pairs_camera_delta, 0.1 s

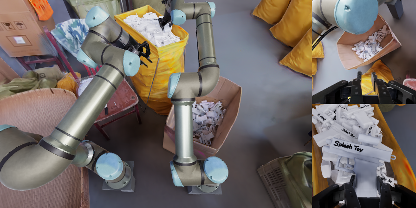R 69 -524 1113, -14 17 98, 94 -29 19, 47. L -43 -204 797, 53 30 79, -72 65 24, 24. Camera 1419, -2 -57 -82

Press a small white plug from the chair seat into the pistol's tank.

R: position x=+0 y=-1 z=-2 rotation rx=+0.1 ry=-0.2 rz=-0.2 grip=+25 | L: position x=+0 y=+0 z=+0 rotation rx=+0.0 ry=+0.0 rz=+0.0
